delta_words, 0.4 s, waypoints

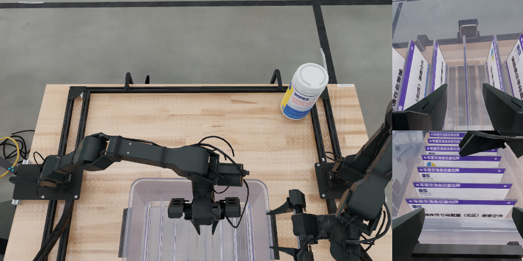R 201 841 124, -86 51 2, 0 -3 100, 79. L 28 874 130, 7 71 -70, -99 10 1, 32. Camera 1037, 0 90 44, 100 0 0

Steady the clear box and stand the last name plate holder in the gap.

R right 7 up 41 tipaway 0 open 1 L left 34 up 57 tipright 1 open 28
